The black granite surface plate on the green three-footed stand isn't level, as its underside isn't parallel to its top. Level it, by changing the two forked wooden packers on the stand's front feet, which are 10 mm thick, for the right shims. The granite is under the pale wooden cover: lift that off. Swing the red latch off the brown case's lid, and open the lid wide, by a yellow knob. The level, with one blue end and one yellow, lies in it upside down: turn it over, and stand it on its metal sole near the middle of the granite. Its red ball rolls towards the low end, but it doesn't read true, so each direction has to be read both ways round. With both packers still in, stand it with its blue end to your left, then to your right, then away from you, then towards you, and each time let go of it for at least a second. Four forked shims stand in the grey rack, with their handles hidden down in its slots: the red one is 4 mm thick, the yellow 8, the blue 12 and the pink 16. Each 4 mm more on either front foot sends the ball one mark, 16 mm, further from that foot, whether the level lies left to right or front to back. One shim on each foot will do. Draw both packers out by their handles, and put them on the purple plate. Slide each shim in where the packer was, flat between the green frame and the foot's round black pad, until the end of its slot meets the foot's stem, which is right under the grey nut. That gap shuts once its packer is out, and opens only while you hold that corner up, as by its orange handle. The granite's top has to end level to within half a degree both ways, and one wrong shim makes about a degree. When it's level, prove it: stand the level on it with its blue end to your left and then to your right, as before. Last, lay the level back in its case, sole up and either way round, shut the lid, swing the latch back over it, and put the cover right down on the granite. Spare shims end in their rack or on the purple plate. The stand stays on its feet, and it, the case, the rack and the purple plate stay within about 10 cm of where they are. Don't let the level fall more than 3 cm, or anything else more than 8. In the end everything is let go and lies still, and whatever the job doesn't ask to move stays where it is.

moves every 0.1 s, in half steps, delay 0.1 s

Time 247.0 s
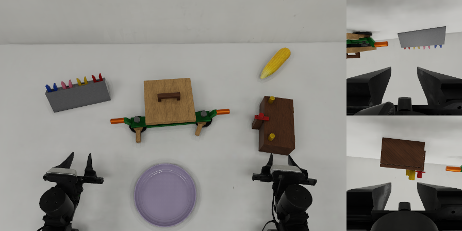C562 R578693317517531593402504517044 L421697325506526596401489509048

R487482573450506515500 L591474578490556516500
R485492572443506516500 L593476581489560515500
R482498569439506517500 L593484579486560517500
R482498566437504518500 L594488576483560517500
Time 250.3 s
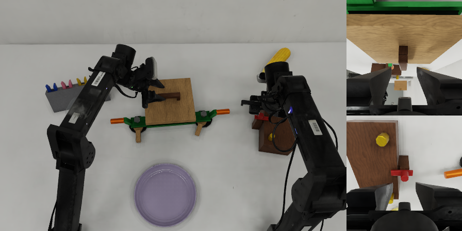C562 R571693356507596525403501523040 L489699378570571505492500600047

R500526503 L527526504
R501520504 L519522505
R500512503 L509514505
R500506503 L504510505
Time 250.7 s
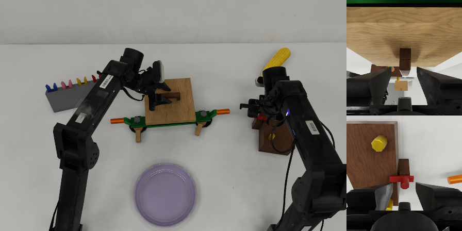C562 R571697357507596525403501523040 L493702378571570505493500600047

R498502501503498500460 L501506504501498502460
R498500501503498500460 L498506504501498502460
R500498500502500499474 L498506504500498503468
R501498502502500499485 L498504501500498503485
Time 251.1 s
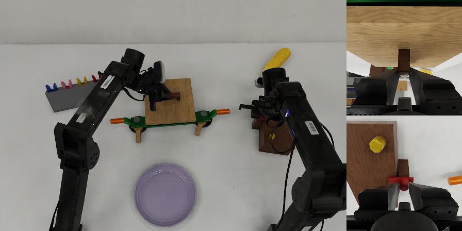C562 R571698357506596526403500523016 L494702379571570505493500600016

R501498502502500499485 L498504501500498503485
R501498502502500499485 L497504503500498503485
R501496502502490499490 L498496501
R500496500502482499490 L498488501
R500496500502464499490 L492464499500492503490
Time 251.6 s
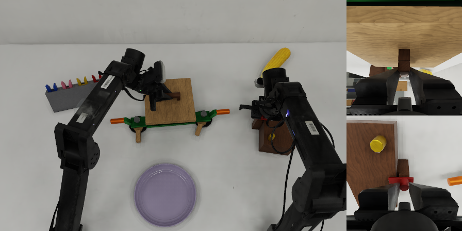C562 R571698357505596526402500519016 L494702379570571506492500600016

R498494501502450499490 L486440496500488500490
R498494501500440500490 L460430486500476497490
R498494501500434497490 L434426477500464497490
R497494500500432497490 L393442471500452497490
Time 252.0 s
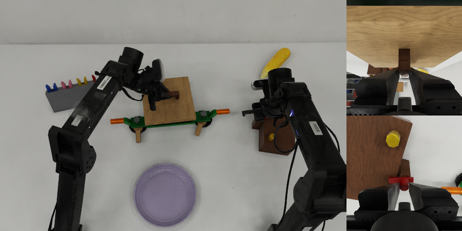C562 R570698357496596526401500485016 L486695374567574512479503598016

R499494498502432499490 L386464472508452494490
R499494498502432499490 L380480464506452495490
R499494498502432499490 L374478464509452495490
R499494498500432500490 L371474464512452495490
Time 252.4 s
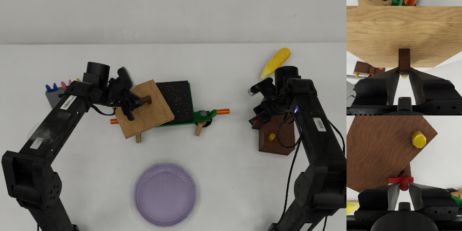C562 R569698358487596523413500451016 L464693367560574531452503588016

R499494498500430500490 L370476462510450497490
R497494497500432500490 L372478461509450498490
R499496496500432500490 L370480459509452498490
R499494496501436502490 L369480458509452498490
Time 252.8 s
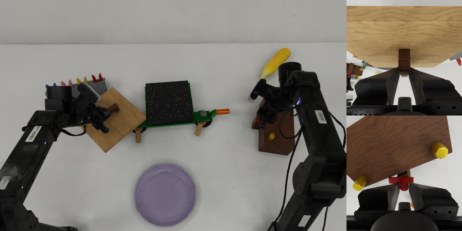C562 R568698358480597515441500419016 L437693356545574550425501566016

R499494496501438502490 L369480458509452498490
R499494496501452502490 L378490458509452498490
R499494496500466503490 L386504462508452501490
R499494496500482503523 L413540473508454501490
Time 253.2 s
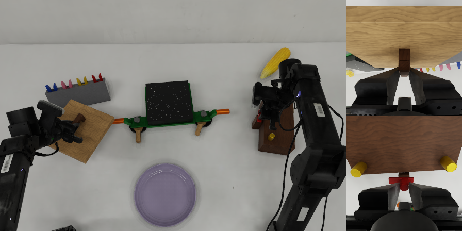C562 R567698357476597507474500403016 L408695344524574563406501534016

R499494496500492503523 L435566487510454502490
R499496496500498503518 L460572499511462501490
R496500495 L472560510513468503490
R495492494 L482532520515482503490
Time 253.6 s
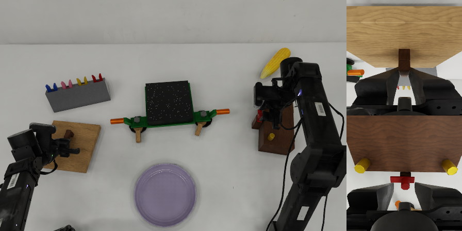C562 R567696358475597508477502403037 L399713338507575565400501509016

R496482493 L490512519514494504490
R499466486503494497500 L493506511510498502490
R500456482509488495500 L498504507506498501490
R506458464513474487500 L498500504503500500531
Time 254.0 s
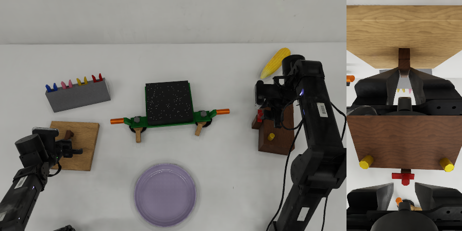C562 R568692357477597511478506403037 L398715341503571570400499506016

R510466450515462480500 L498500501501500502531
R515486436508452475500 L500498500501500502524
R519498432501446476500 L498490504504500502505
R519516435491446476500 L497482497
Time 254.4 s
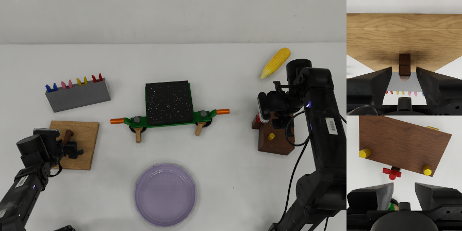C562 R569686347486598514503515401037 L398717340503573569400500505045

R517526442483448480500 L497476490
R511528457483460486500 L498470476
R504524471482472491500 L500466466
R500512484489486496500 L503470469
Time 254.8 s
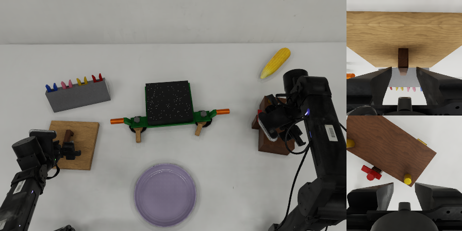C562 R572690338496600505532506405037 L397712337502571570400499504045

R498508488492494499500 L504476476
R498504491 L501486489
R498502491 L500490497
R497502490 L501490502
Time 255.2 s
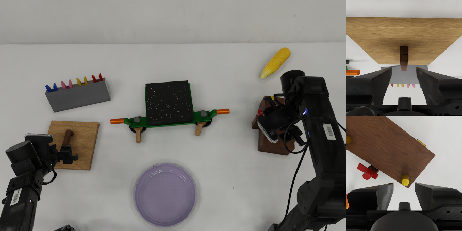C562 R572691337498600503536503407037 L398709333503572570400500504045

R496502493 L501490504
R498502494 L501490504
R497502497 L501490504
L500492503
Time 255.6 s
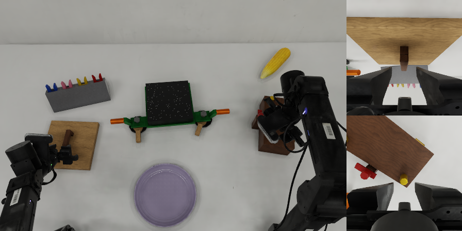C562 R572691337497600501536502407037 L398709333503572570400500505045

L500494503
L498496501
hold
hold
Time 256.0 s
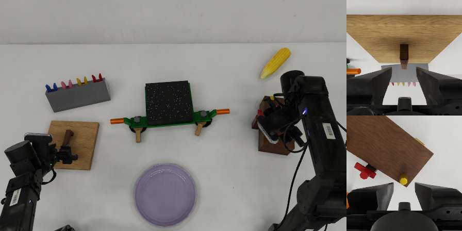C562 R572691336497600501536502407037 L398708333503571570400499505045

hold
R500508500500500500495
R500514500500500500495
R500524503
R499528506
R499526506
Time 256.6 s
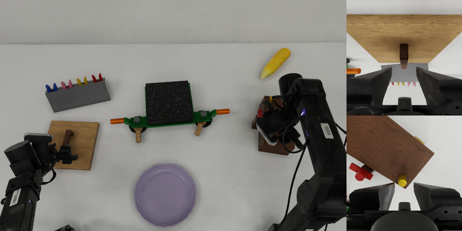C562 R571695336497600499536500407033 L398708333503571570400499505045

R501520507
R502510506
R501504504
R500500503503500500495
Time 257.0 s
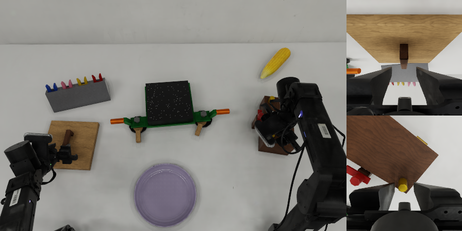C562 R571699336497600499536500407033 L398708333503571570400499505045

R500498503503500500495
R501498504503500500495
R501498504503500500495
R500498503503500500495
